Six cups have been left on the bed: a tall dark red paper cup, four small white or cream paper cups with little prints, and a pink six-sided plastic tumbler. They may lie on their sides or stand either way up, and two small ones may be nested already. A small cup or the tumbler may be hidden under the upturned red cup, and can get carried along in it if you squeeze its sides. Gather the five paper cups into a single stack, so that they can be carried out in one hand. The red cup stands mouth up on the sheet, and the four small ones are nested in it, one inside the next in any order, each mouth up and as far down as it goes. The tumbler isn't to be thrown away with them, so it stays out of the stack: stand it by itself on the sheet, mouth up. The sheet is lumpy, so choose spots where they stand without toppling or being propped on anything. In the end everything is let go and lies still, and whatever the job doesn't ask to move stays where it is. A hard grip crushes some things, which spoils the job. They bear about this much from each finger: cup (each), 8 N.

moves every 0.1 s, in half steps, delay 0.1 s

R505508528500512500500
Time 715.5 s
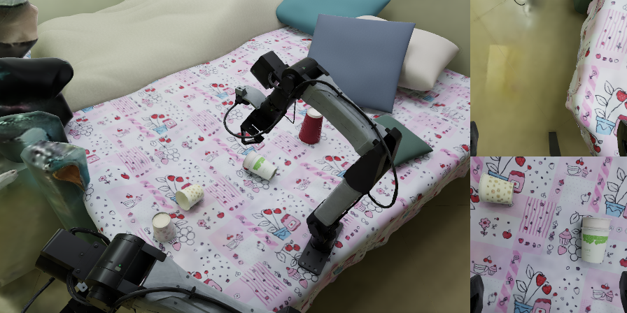C544 R511653432460588525552499585098 L439654318462589525552499585098

R512514557498522499500
R519522579497532497500
R524524583497534497500
R525520579498534499500
R534520578498536499500
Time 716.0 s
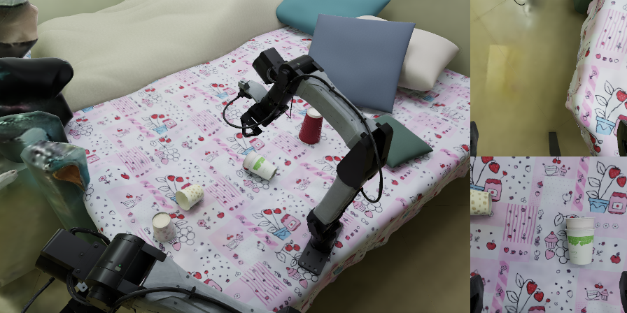C544 R514657445466589530566500575098 L439654318462589525552499585098

R538522579498536499500
R542522580498536499500
R546524576498536499500
R550524574498536499500
R554524572500536497500
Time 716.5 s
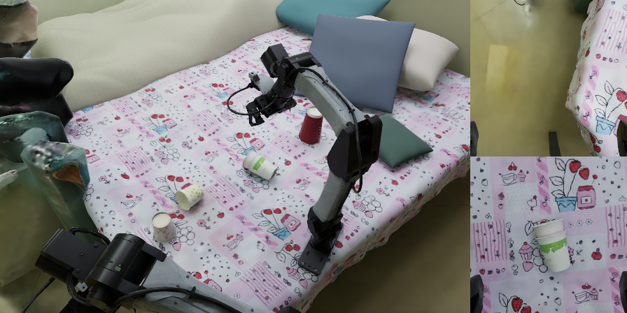C544 R522662461474590536581500559098 L439654318462589525552499585098

R538518551500526497500
R541518548500526497500
R550518553500528500500
R562524563500534500500
R548522546498526499500
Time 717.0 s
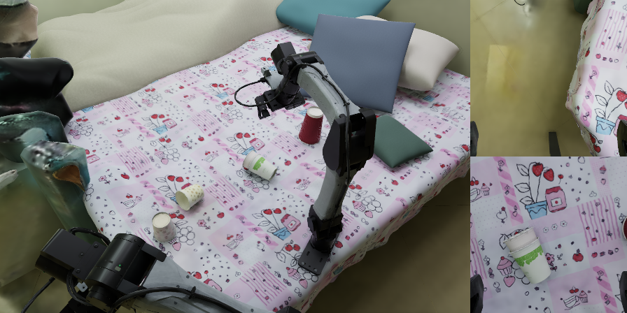C544 R531666472481590539590500543098 L439654318462589525552499585098

R549524541498524499500
R556526545498528499500
R570530554498532499500
R551526538497524497500
R554526532497524497500
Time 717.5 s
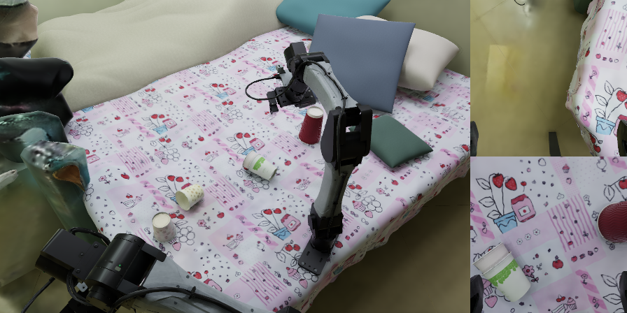C544 R542671481488591541596500528098 L439654318462589525552499585098

R561524536498526499500
R578530545498532499500
R558526533498526499500
R558526528498524499500
R559524526498524499500
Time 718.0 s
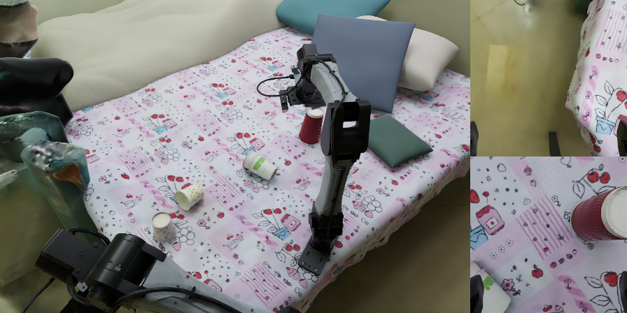C544 R553676488494591542599500513098 L439654318462589525552499585098

R567528526497526497500
R560528525497524497500
R541518519500518497500
R535512514501516498500
R532512511500514500500
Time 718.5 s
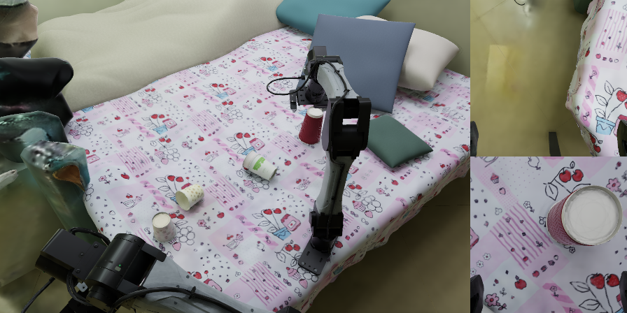C544 R562679492500591541600499502098 L439654318462589525552499585098

R535514508498514499500
R532516509498512499500
R528514510498512499500
R526514509498510499500
R526514509498510499500
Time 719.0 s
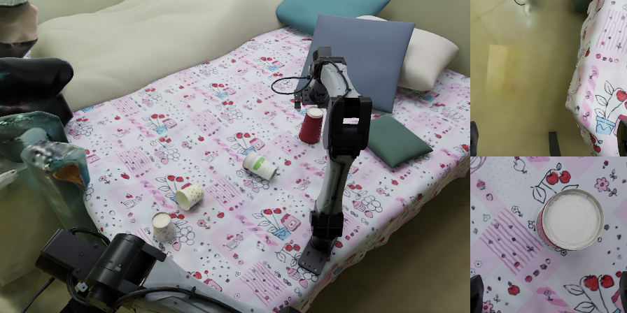C544 R566681493502591540600500496098 L439654318462589525552499585098

R526510509500510497500
R520508507500510497500
R516506506501508498500
R513504506501506498500
R512506505
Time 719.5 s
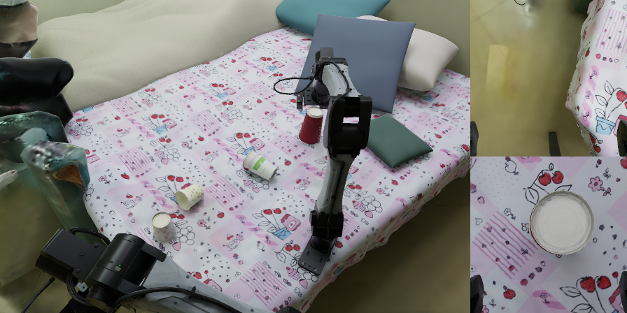C544 R568682494503591541600499494098 L439654318462589525552499585098

R512506502
R510506503
R509506502
R506504502
R504502501
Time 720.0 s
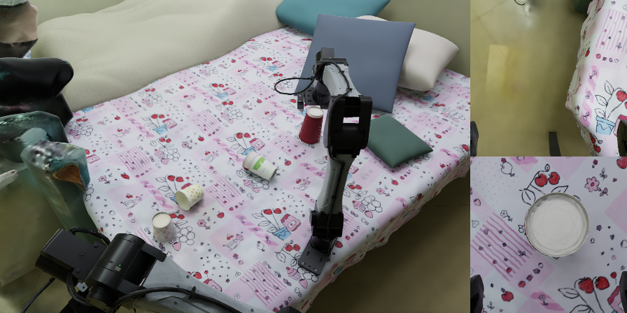C544 R570682494504591541600499492098 L439654318462589525552499585098

hold
hold
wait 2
R506502515495500509500
R514504530491500516500
R510520540494498516500
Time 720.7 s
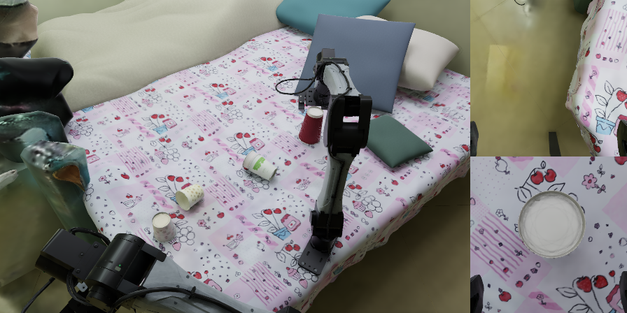C544 R572685495504593536599500489098 L439654318462589525552499585098

R499528544502496513500
R487514531506494508500
R486518522503494505500
R487524518502494504500
R487536518500494503500
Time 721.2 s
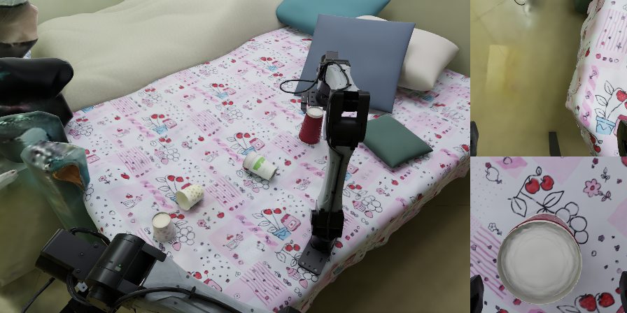C544 R574691502501593537599503489098 L439654318462589525552499585098

R486532507499494504500
R486528504497494503500
R485520506499494504500
R485520508499494504500
R485522506499494504500
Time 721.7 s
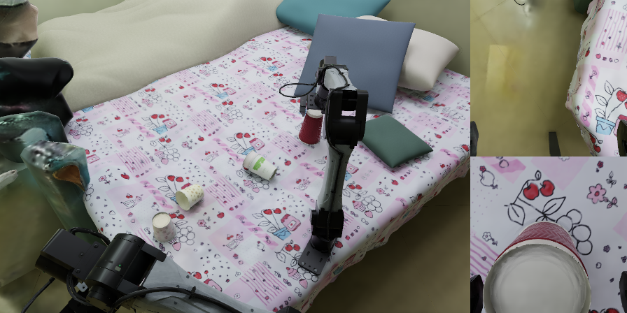C544 R574696504501593537599504489098 L439654318462589525552499585098

R485520506499494504500
R485520506499494504500
R485520506499494504500
R485514503497494503500
R484508500497494503500
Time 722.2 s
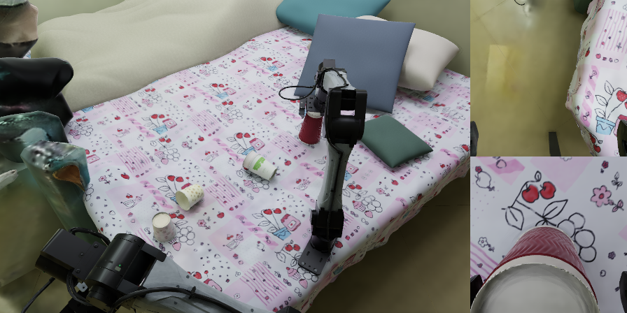C544 R574700505501593537599504489098 L439654318462589525552499585098

R484502500500494503500
R487500500
R486500498
R486498498
R489498501
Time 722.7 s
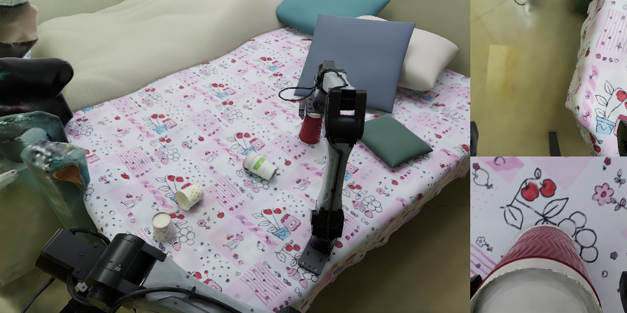C544 R574701505500593536599504489098 L439654318462589525552499585098

R492496501
R493496499
R494496500
R494496500
R497496500
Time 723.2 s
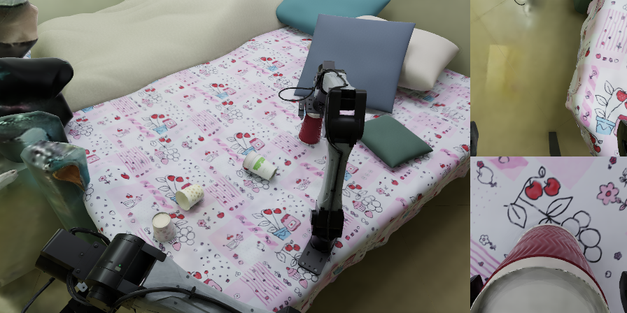C544 R573701505499593536599505490098 L439654318462589525552499585098

R497496500
R499496502
R499496502
R500496500
R500496500
R500496500
hold
R500496500
R500496500500502500466
R500496500500502500466
R502496501500502500484
R503496500
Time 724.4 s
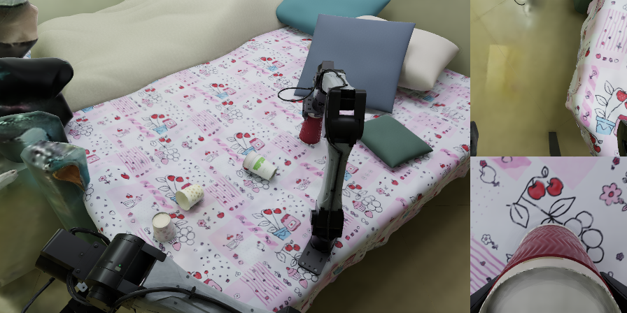C544 R572701505498593536599505491066 L439654318462589525552499585098

R502496501
R503496500
R502496501
R502496501
R502486501
R500476500
R500466506
R500458513
R500456513507500501500
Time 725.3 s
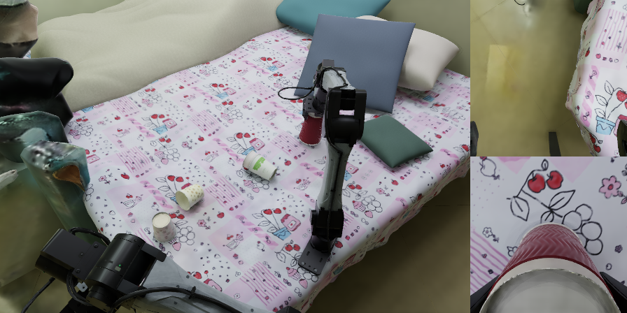C544 R572698504498594534599505491066 L439654318462589525552499585098

R498458512506500500500
R499450510
R501440511506500500500
R502434513507500501500
R502436513
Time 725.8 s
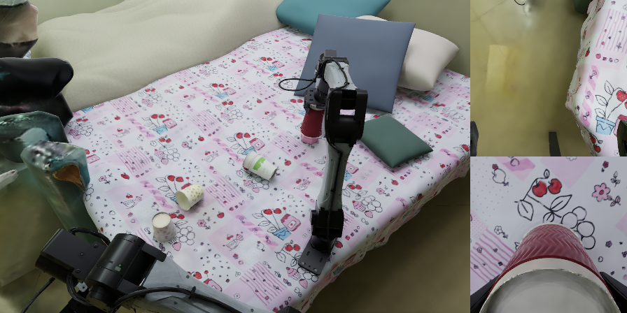C544 R572688503498594534599505491066 L439654318462589525552499585098

R504440514
R506448515
R507462516
R508476515
R508482515
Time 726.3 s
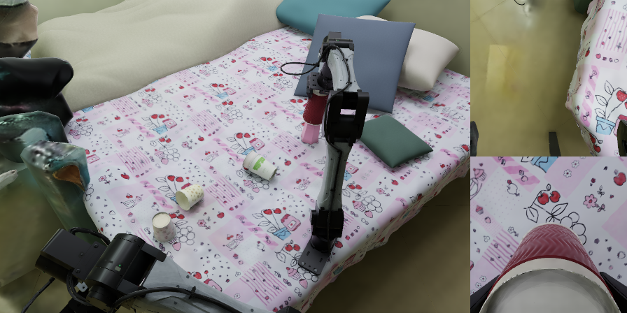C544 R572673503499593537599505491066 L439654318462589525552499585098

R508482515
R507484516
R507488516
R507494516
R507498516
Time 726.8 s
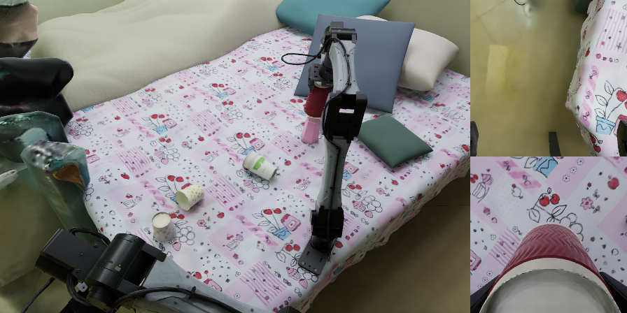C544 R572666503499593537599505491066 L439654318462589525552499585098

R507508516
R506516515
R505520512
R505520512
R505520512
R505520512
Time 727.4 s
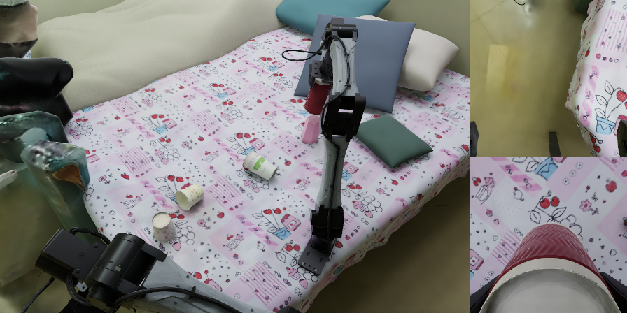C544 R572664504499593538599505491066 L439654318462589525552499585098

R505518510
R505510507
R505502504
R504498501
R504498501
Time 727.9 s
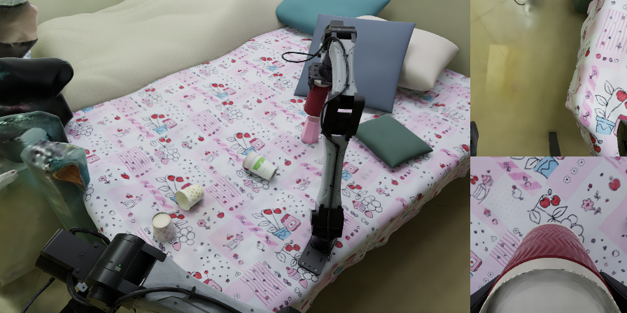C544 R573667505498593536599506491066 L439654318462589525552499585098

hold
hold
hold
hold
hold
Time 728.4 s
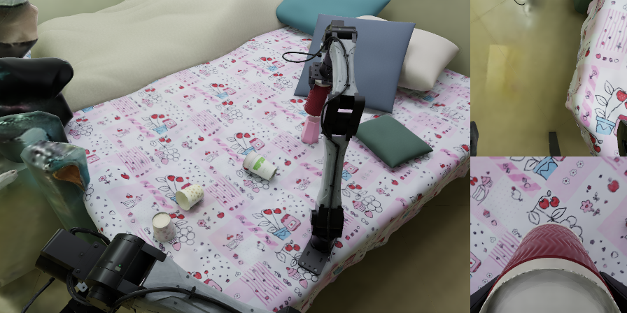C544 R573667505498593536599506491066 L439654318462589525552499585098

R471494507506500505500 L487504525510496501500
R442488513512502510500 L473510551520490501500
R441490502508502512500 L476512550520490498500
R418478491511502517500 L481518560524488494500
R410470489516502521500 L480514570529488493500
R398468487515502526500 L480516583535486493500
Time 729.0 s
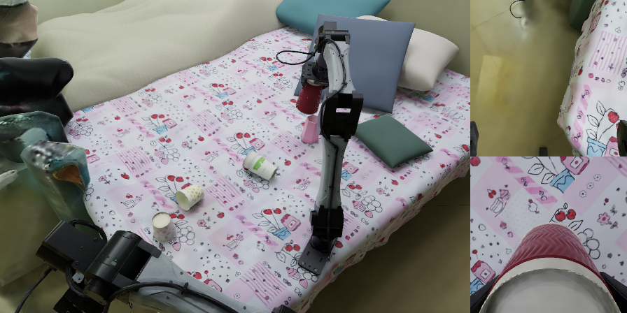C544 R564667510492589545599512493066 L433656327457584532548491587098

R419476484509502521500 L490516562527490489500
R420482480506504524500 L495516561527490486500
R417486477508504525500 L495512571530490489500
R403482473510502529500 L494514584534490487500
R420480471506500524500 L501516564527492486500
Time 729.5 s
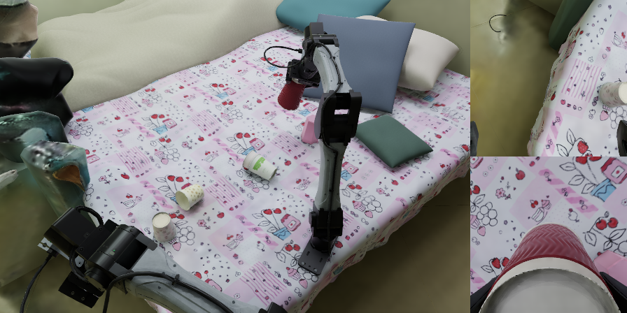C544 R548664510480582553596526495066 L429658340456578544542475587098

R423482464503500524500 L505516562527492484500
R419486463505500525500 L507514569530494483500
R406488457507498529500 L507516582534494482500
R424488460502498525500 L509516560525496482500
R429490453499498526500 L515516560525496479500
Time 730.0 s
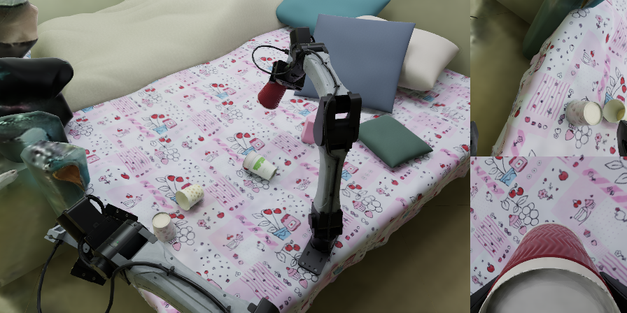C544 R533662506468575558592539500066 L428661353458573555537458583098

R426492451501498527500 L516512568528496482500
R411494441501496530500 L521514581532496480500
R432492448498496524500 L521518559522498480500
R436494443496496526500 L524518555522498477500
R435496440498496527500 L524514562527498478500
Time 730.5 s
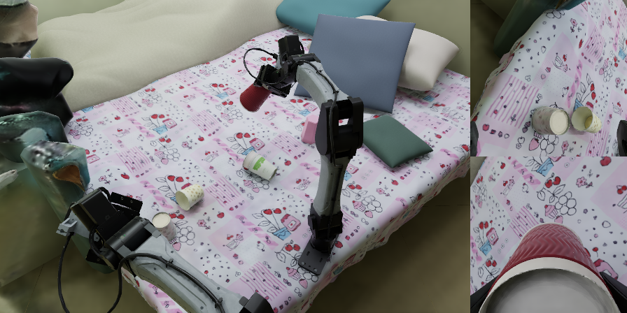C544 R521661500456567560585552505066 L430663364461566564531444576098

R421500426497492531500 L532516574529500475500
R439498438495494525500 L527518554521500476500
R445500435492494525500 L531518553522500474500
R443504431494492526500 L535512558523502475500
R433506418491488529500 L544514566526504472500
